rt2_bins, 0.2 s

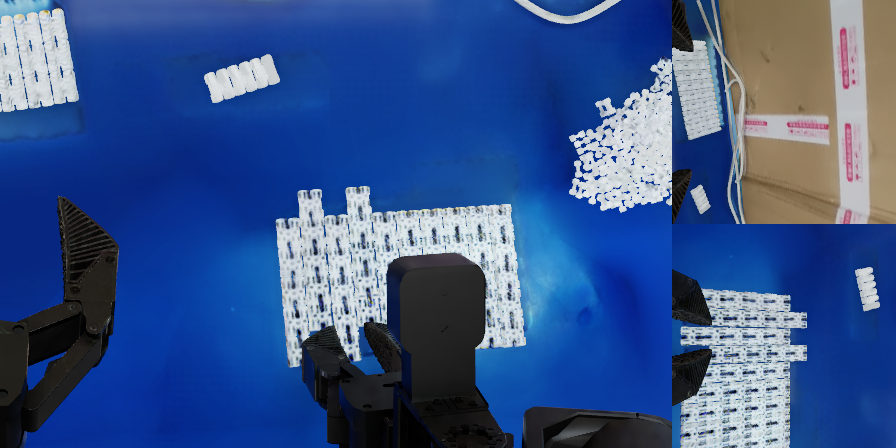R 162 -10 17, 42 -2 -91, -4 -100 0, 23. L 274 226 200, 81 -13 -58, -16 -99 -1, 95. Camera 158 180 847, 10 -22 -97, -14 -97 21

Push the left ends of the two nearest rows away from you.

0 131 128 128 128 128 128 194 128 128 128 128 128 128 0
